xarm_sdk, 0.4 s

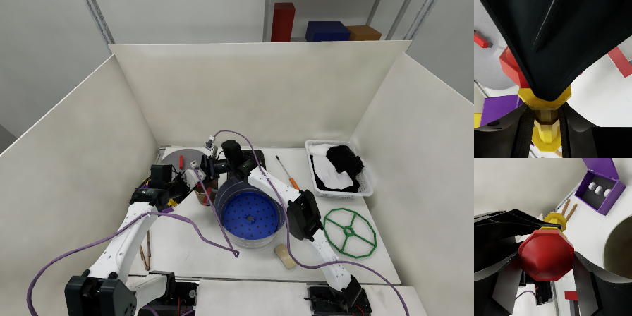R 360 229 230, -8 97 -22, 55 -15 -82, 56. L 333 273 197, 65 -29 -70, -68 -64 -36, 24. Camera -75 35 873, 65 4 -76, 3 -100 -2
right.set_servo_cartesian([359.9, 228.6, 229.7, -105.2, -31.6, 12.5])
right.set_gripper_position(557)
left.set_servo_cartesian([333.1, 273.1, 196.9, -153.1, -37.9, -63.8])
left.set_gripper_position(237)

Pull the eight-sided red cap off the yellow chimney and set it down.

right.set_servo_cartesian([368.4, 211.7, 243.7, -104.8, -32.5, 12.3])
right.set_gripper_position(148)
left.set_servo_cartesian([330.6, 274.6, 195.4, -153.7, -37.2, -62.6])
left.set_gripper_position(0)
